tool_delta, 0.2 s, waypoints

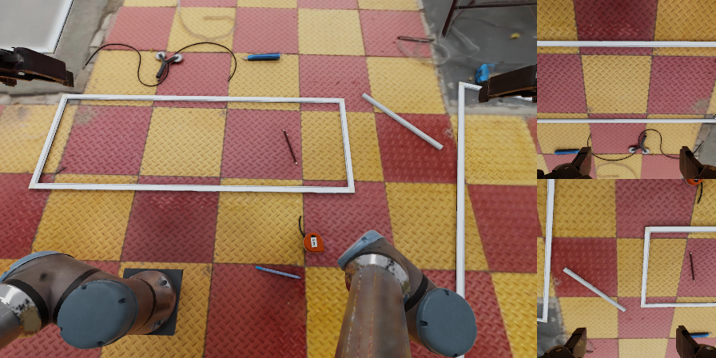R 404 334 274, -1 90 44, -100 -2 1, 88. L -371 327 296, -1 89 46, -100 -2 1, 88. Camera 854, 1 94 35, 100 -1 0

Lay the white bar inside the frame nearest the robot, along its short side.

R487483515500503495500
